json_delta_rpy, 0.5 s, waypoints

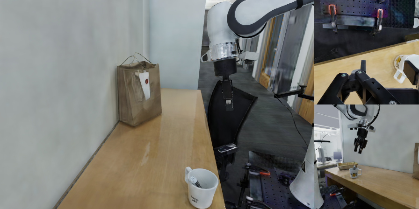R 317 2 270, -25 18 -95, 0 98 18, 67. Camera 326 703 529, 33 -87 -36, -93 -36 2

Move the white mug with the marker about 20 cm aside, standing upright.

{"arm": {"position": {"x": 49.9, "y": 147.7, "z": -88.3}, "rotation": {"roll": -3.5, "pitch": -13.8, "yaw": 0.2}, "grip": 0.42}}
